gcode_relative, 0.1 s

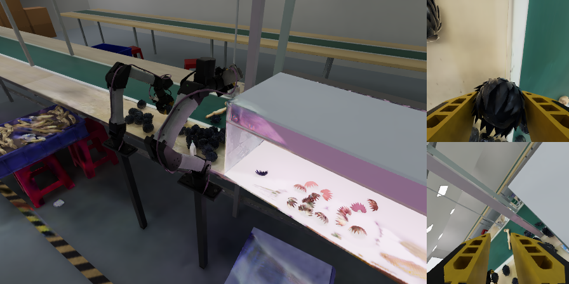R 228 -296 459, 99 -9 -13, -16 -61 -78, 31. L 398 254 72, 32 3 -95, 95 -1 32, 62. Camera -605 -729 825, 68 42 -60, 53 -85 0

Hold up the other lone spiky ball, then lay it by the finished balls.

T1 G91 G1 X-2.7 Y-9.4 Z1.7 A-1.7 B0.0 C-2.6 S31.1
T2 G91 G1 X-0.5 Y0.6 Z-6.1 A0.1 B0.2 C0.1 S50.8
